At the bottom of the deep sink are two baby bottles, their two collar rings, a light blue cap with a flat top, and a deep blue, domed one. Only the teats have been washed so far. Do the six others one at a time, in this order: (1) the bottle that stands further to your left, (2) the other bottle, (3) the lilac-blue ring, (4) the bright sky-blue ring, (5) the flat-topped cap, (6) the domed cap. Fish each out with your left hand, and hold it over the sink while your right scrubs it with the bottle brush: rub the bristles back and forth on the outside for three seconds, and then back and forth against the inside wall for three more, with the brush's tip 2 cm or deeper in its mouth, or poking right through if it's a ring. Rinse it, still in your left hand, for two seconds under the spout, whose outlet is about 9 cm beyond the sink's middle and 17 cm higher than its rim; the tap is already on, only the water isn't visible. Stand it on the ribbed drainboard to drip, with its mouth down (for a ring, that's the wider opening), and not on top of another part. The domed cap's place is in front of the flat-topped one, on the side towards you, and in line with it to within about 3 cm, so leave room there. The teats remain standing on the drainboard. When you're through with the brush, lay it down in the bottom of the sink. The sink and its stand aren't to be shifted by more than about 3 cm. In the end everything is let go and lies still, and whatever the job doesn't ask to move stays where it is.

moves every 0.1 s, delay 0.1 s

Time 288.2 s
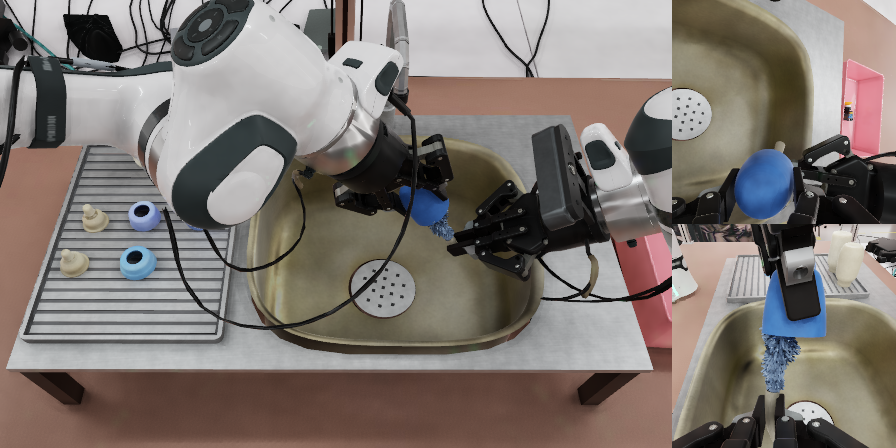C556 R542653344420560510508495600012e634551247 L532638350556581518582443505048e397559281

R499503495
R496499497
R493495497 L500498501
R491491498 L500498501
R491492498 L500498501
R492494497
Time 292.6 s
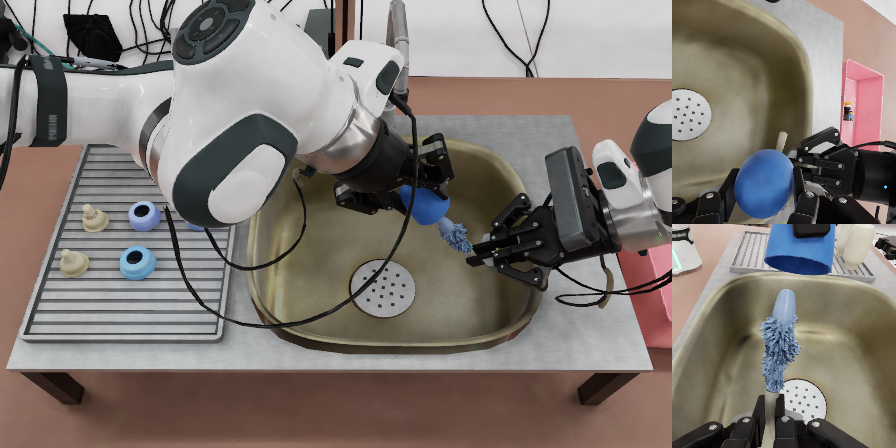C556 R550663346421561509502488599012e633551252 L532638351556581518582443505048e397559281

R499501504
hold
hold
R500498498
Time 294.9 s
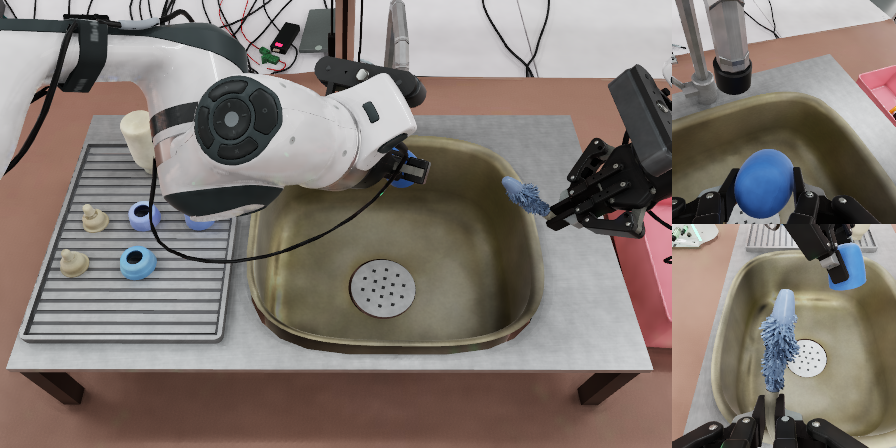C556 R571641346439579500497498600012e638551235 L526645372546572552584483449048e402563284

R508504500498503495490 L506516541516512505490
R507504500499502496490 L508510531511509503490
R506504500499502496490 L510503518507505501490
R506503500499502496490 L510498511504503500490
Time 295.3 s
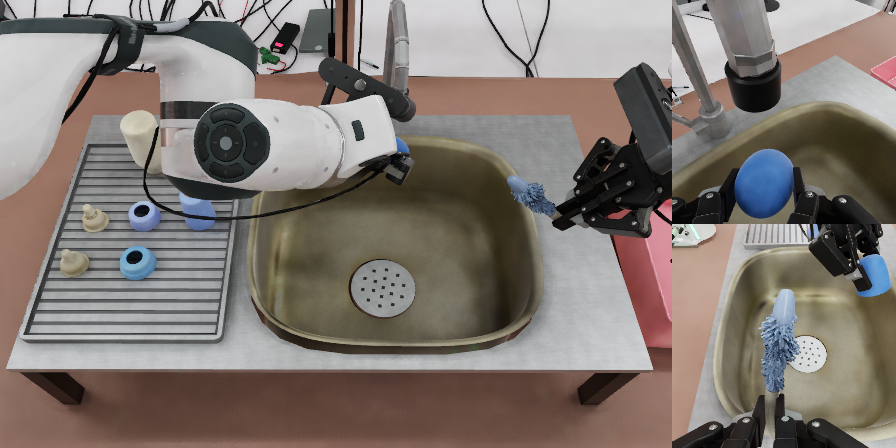C556 R572641345440580500498499600012e638552234 L524652384548566557577498437048e406567290

R505502500499502497490 L509495506
R502501501 L508495504
L506496504
L505497504
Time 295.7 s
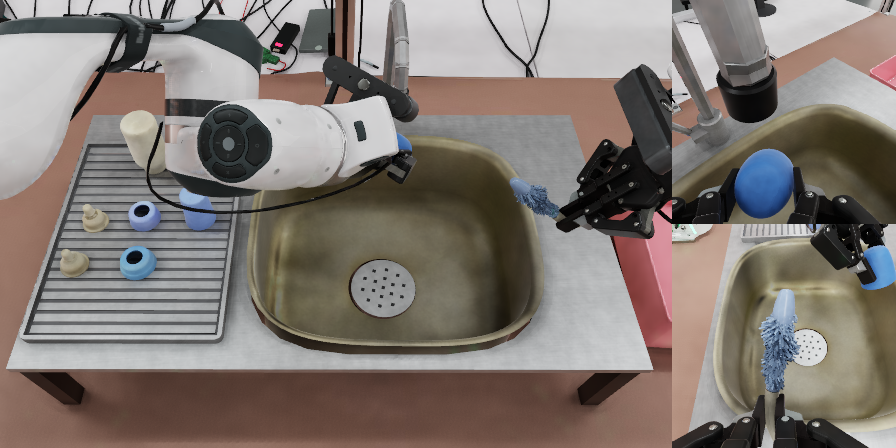C556 R574642345442581499500501600012e638552234 L525652385549565558576500436048e407568291

L505498504
L504500503
L503501502
R500498501
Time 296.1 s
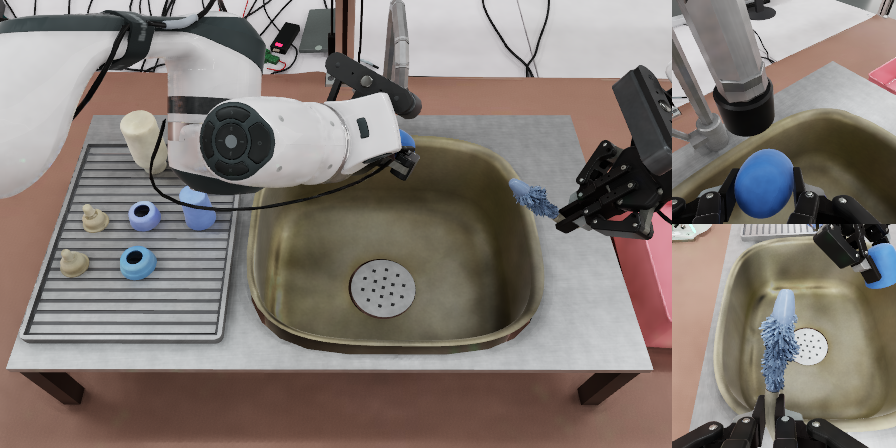C556 R574642345442582499500501600012e638552234 L526651386549565558576500435048e407569291

hold
hold
hold
hold
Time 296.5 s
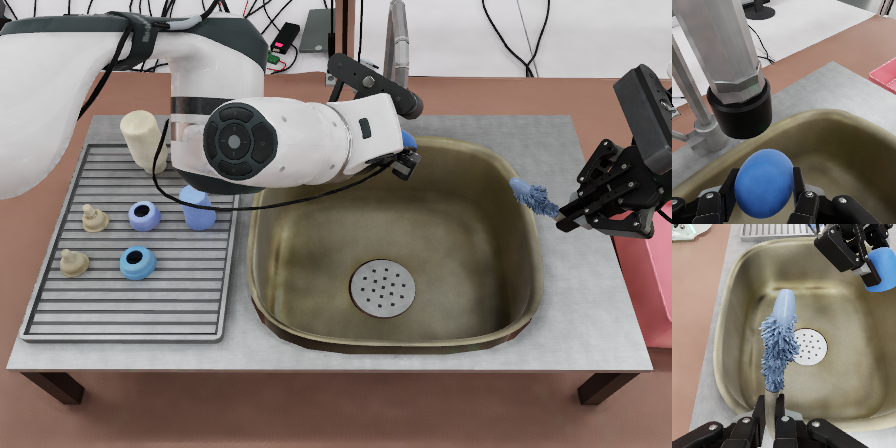C556 R574641345442582500500500600012e638552234 L527651386549565558576500435048e408569292

hold
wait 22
L494501496499500501490
L489502493499500502490
R494503500500501498490 L475503483496500505490
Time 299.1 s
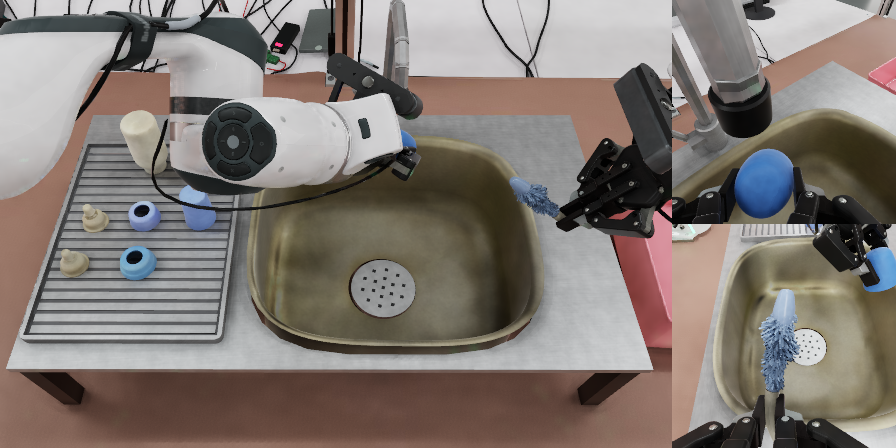C556 R574641345442582500500500600012e638552234 L526651386549565558576500435048e407569291

R488506499499502497490 L461505476494501508490
R471513498498504492490 L444506464492502513490
R457520497498505488490 L430508456491503516490
R439533498497507484490 L422509448490503518490
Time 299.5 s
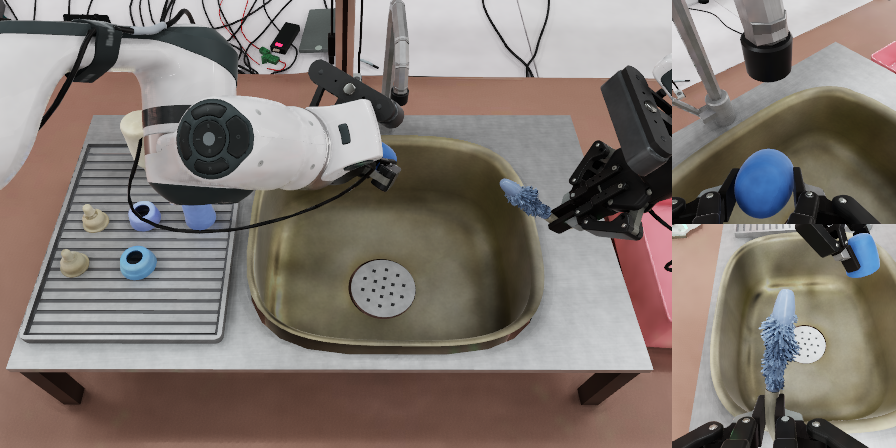C556 R570643345446584501504501600012e636552234 L517653380546571554576501435048e402564286

R427542500495509481490 L417510444489504519490
R425555504495509480490 L416511443489504519490
R427564509494509480490 L416510443490504519490
R437575515494508482490 L418509444490504519490
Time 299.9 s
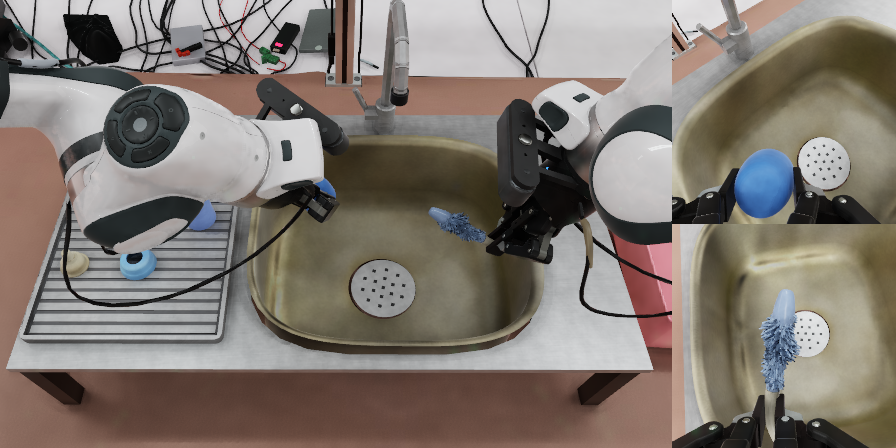C556 R550656343472596506516499599012e629552247 L492657364532585542574506433048e391555269

R445582519493508483490 L421508444490505518490
R452588522493507484490 L423505446490506517490
R456591522493507484490 L425504448489506516490
R464585517494505488490 L436498476488507508490
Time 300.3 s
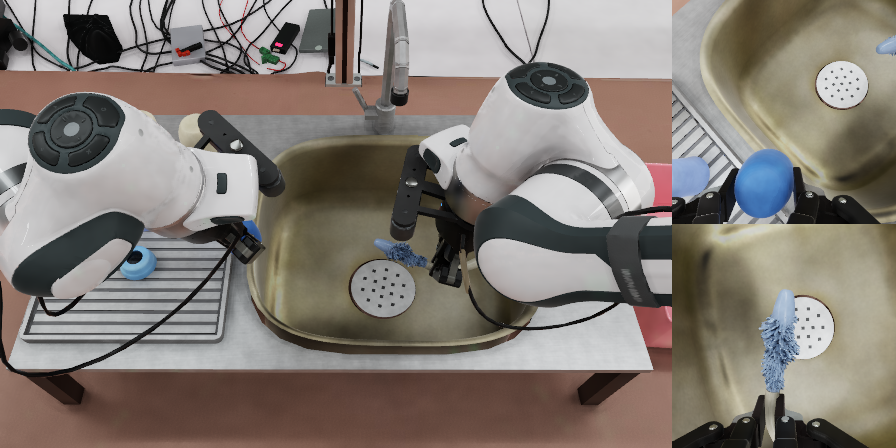C556 R539676347490599505523497597012e622556269 L470660351517593533571512430048e385551252

R474579513494504491490 L449493503486508501490
R486567509495502494490 L470504514489508498490
R494556507497501496490 L489520514492507497490
R498542505 L507527505494506498490
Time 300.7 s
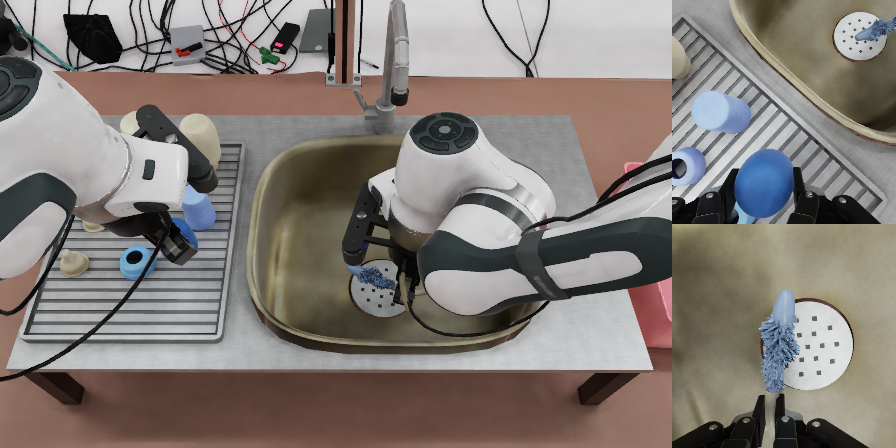C556 R531699350498600500528500596012e613568290 L450659350513596524568509427048e380551244

R499533503 L516530500496505498490
R500526501 L517525500497505497490
R499523500 L515521501498504497490
R500521500 L513515501498504498490
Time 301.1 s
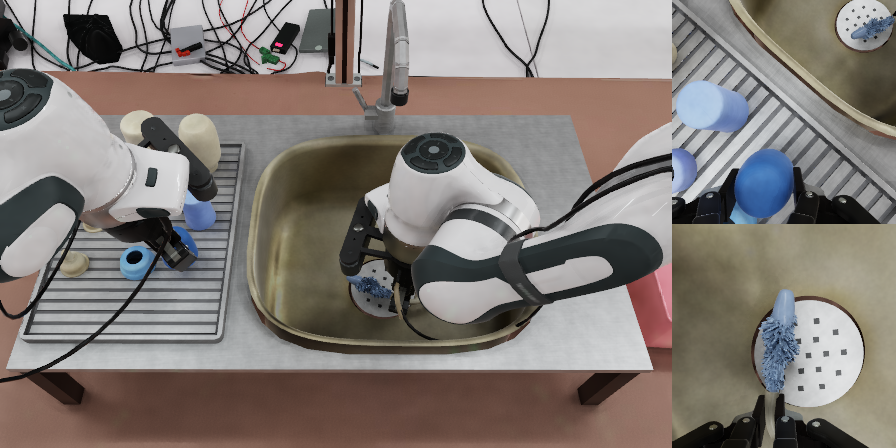C556 R531707351499600500528501596012e611572295 L450667351513597521567507426048e381551249

R500521500 L513512501499504498490
R500517501 L512508501499504498490
R500514501 L512506501499504498490
R500511501 L512504501499504498490
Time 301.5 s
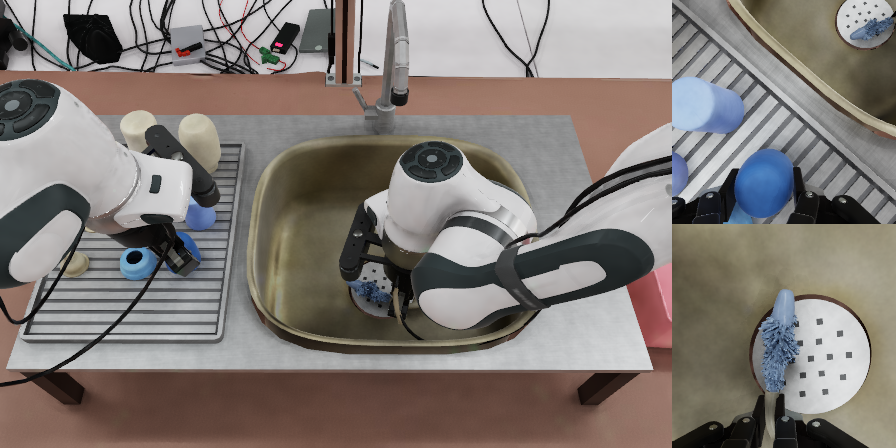C556 R531710351499600500528501596012e610574296 L450670351513597520567506426048e382551251

R500510501 L512503501499504498490
R500510500 L512503501499504498490
R500509500 L512503501499504498490
R500507500 L511503501499504498490
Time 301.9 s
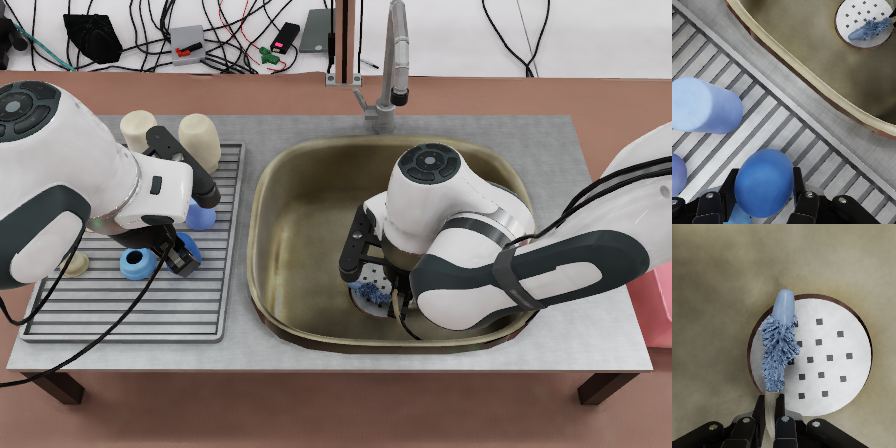C556 R531712351500600500528500596012e609574296 L451670351514597520567506426048e382551252

R500503500 L509502501499503499490
L506500503
L503499503
R500498500 L501498503
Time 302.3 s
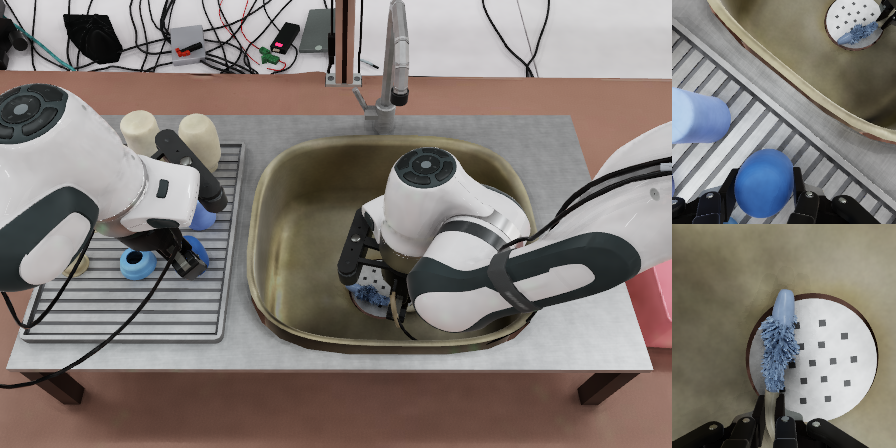C556 R531713351500600499528501596012e608575297 L454671350516597519564504424048e383551253

L499499501
L498499500
L498500499
L498500499
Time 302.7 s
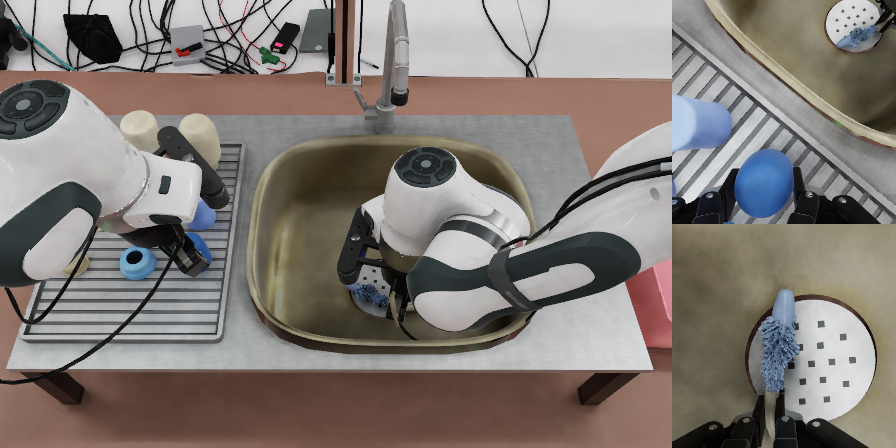C556 R531713351500600499528501596012e608575297 L454671351516597519564504424048e383551254

L498500498
L498500498
L498500498
hold
hold
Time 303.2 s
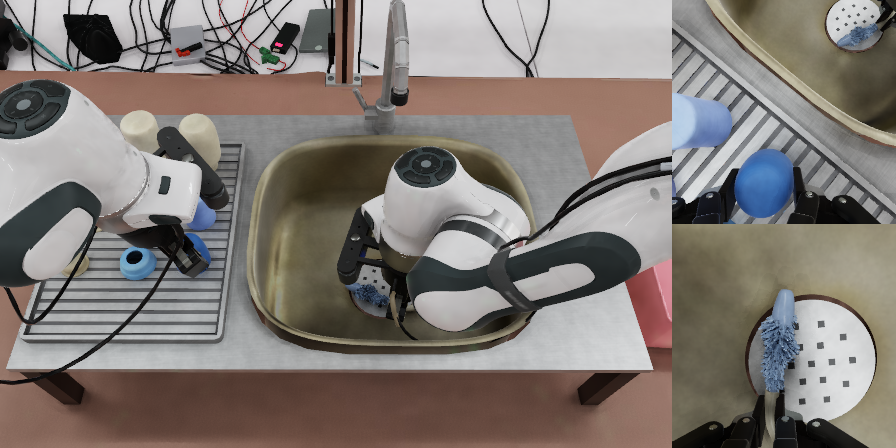C556 R531713351500600499528501596012e608575297 L454671351516597518564504424048e383551254

hold
R501499499500500500528 L499499500500500500525
R501498499500500500528 L499498500500500500525
R501499499500500500528 L499498500500500500525
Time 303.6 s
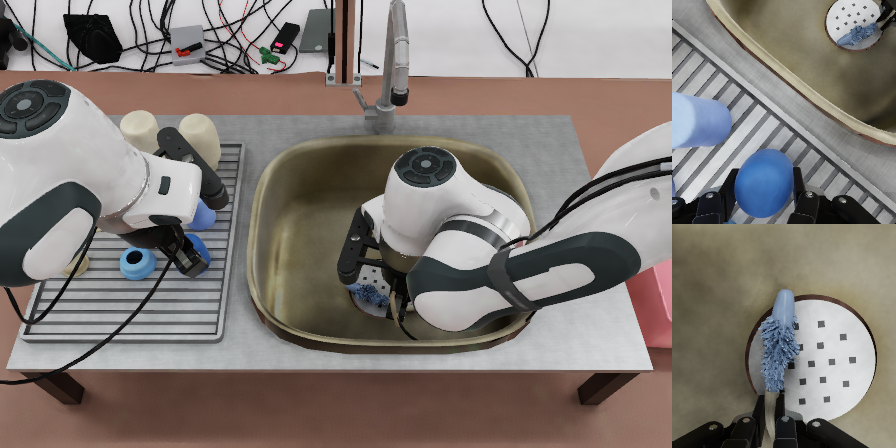C556 R531713351500600499528501596017e608575297 L453671351515597518564504424050e383551254

R501499499500500500519 L500498500501500500520
R501493499500500500507 L500492500501500500507
R501487499 L500486500
R504471498 L499468500
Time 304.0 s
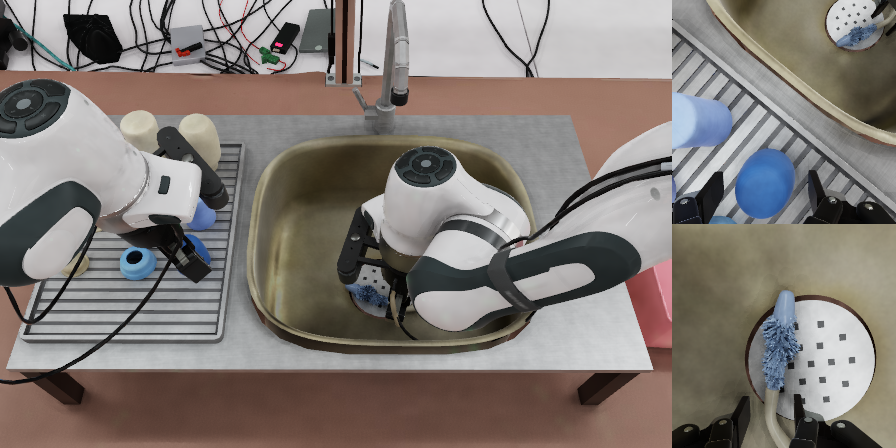C556 R531712352500600500528500596040e609574296 L453670351515597518564504424073e383551253

R507457496 L498452499
R518439490 L485435499498499502500
R529427485 L470425500495499504500
R539421482 L456422501493499505500
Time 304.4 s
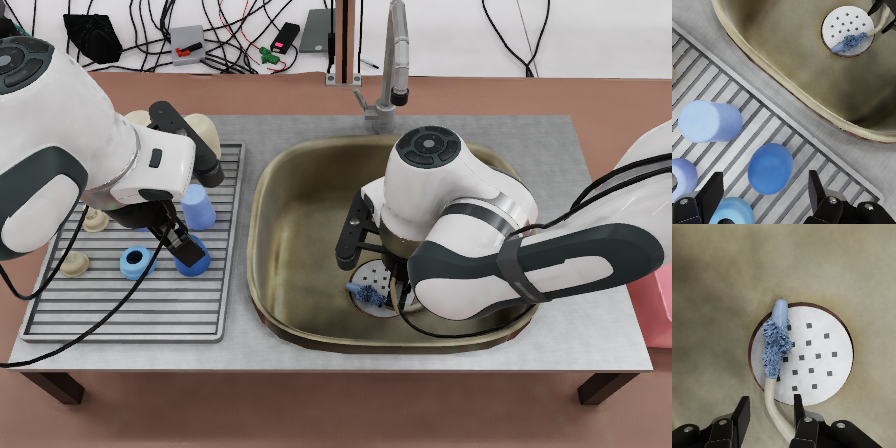C556 R531698352500600502529498596040e612568289 L451655350513598516564504423073e380551246

R545419481498498499500 L448424503492499506500
R547420481498498499500 L445429504491499507500
R546422482 L444433507491499508500
R543423484 L446445515492500508500
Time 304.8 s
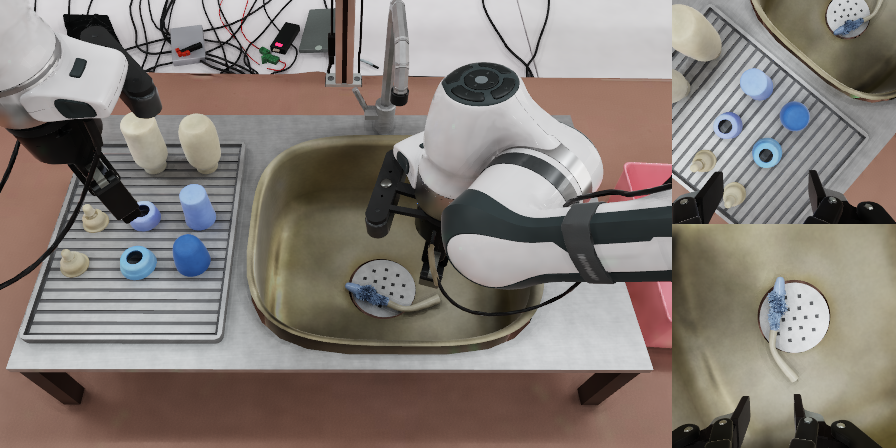C556 R543673349501600502529498596040e621557273 L435631349507600506564500423073e376551239

R541424487 L448456523494500507500
R535433490498499502500 L459474525496500506500
R530441492498499502500 L469488526497499505500
R521458494497498503500 L482499521498499504500
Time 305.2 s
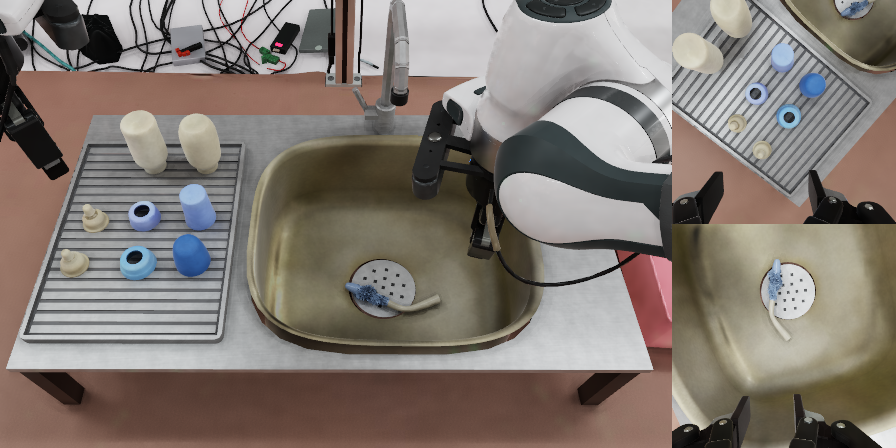C556 R553653347502600503529497596040e626552258 L423618352504600501564498423073e376551240

R514471495496498503500 L489504517499499504500
R506485496496498503500 L492505513500500504500
R501493497496498503500 L492504511500500504500
R499497498496497503500 L492503510500500504500
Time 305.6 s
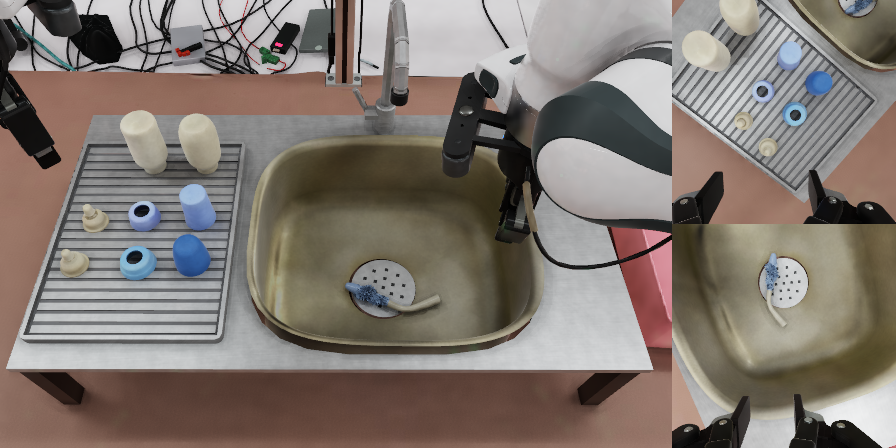C556 R558644346503600504530496595040e628551251 L422618354503600499564497423073e376551243

R498498498495497503500 L493503510500499504500
R498498498495498503500 L495503509
R498498498496498503500 L497502507
R498497500497498502500 L499501504
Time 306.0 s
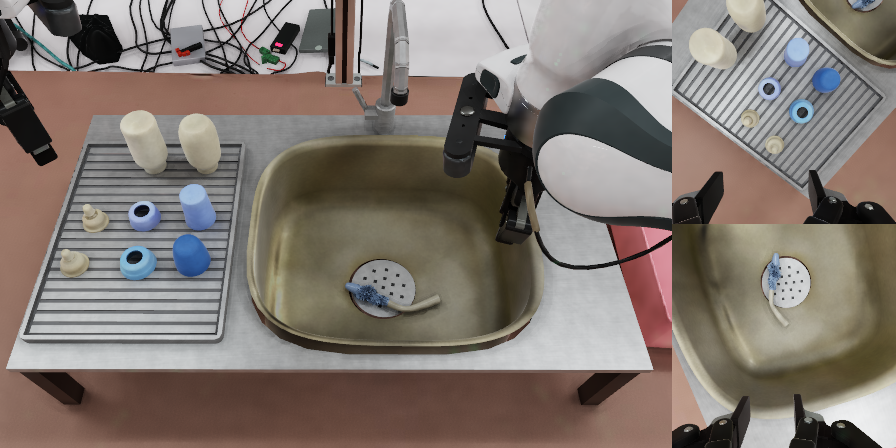C556 R558644345501600502529498596040e628551251 L420619356500600500564500423073e377551245

R498498500498499502500
R498499500 L502499499
L502499498
L501499498
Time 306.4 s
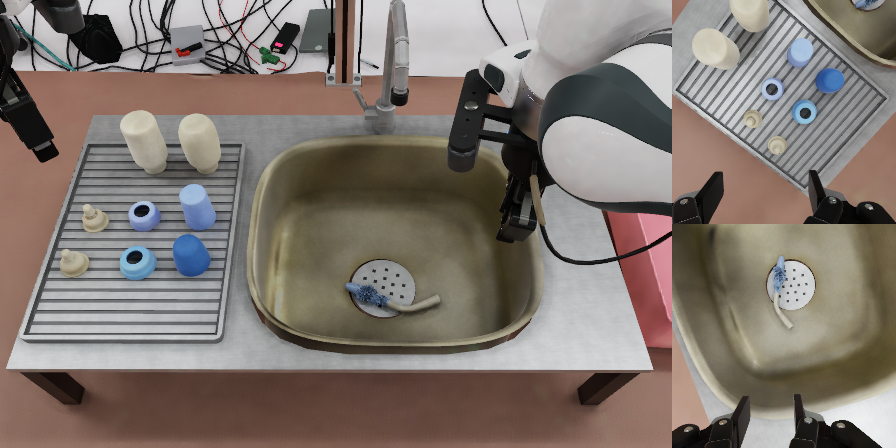C556 R558643345500600500528500596040e628551251 L420619357500600499564499423073e377551246

hold
hold
hold
hold
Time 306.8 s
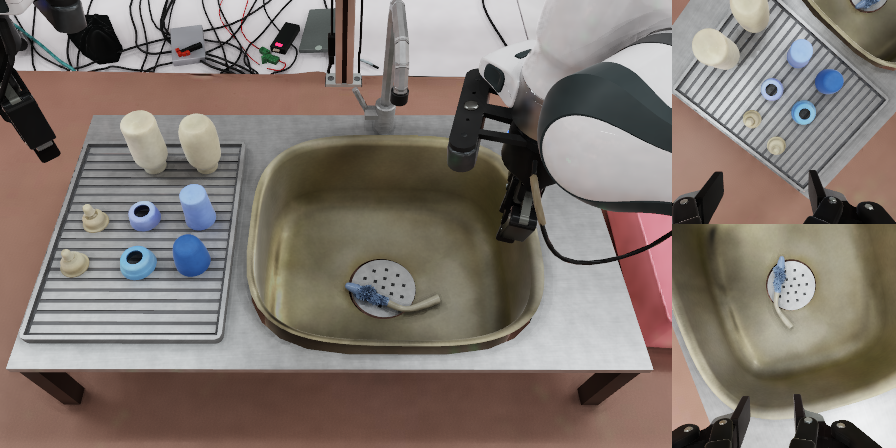C556 R558644345500600500528500596040e628551251 L420619357500600499565500424073e377551246

hold
hold
hold
hold
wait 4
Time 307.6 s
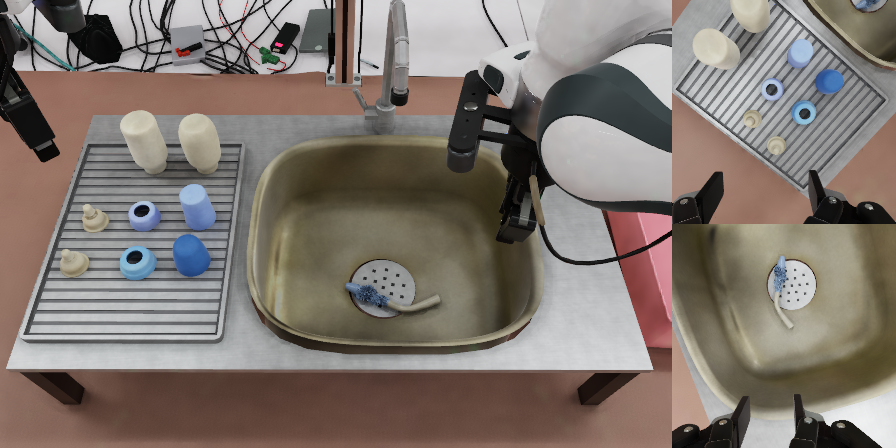C556 R558644345500600500528500596040e628551251 L420618357500600499565500424073e377551246

hold
hold
L500502499
L500502499
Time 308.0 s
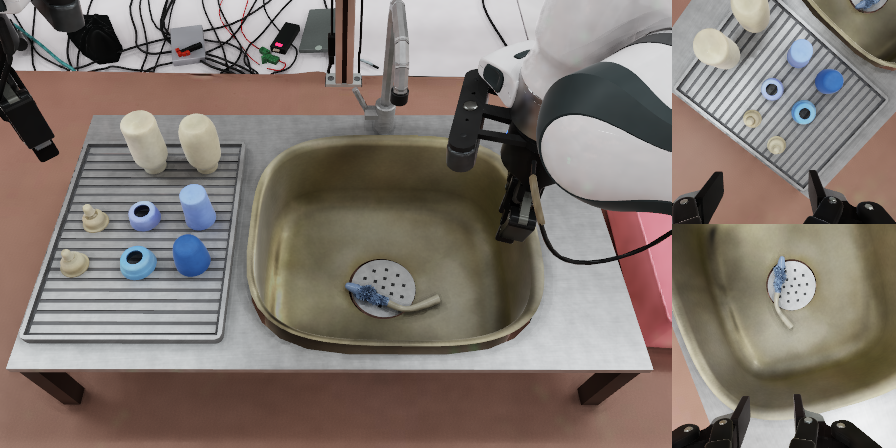C556 R558644345500600500528500596040e628551251 L420618357500600499565500424073e377551246

done
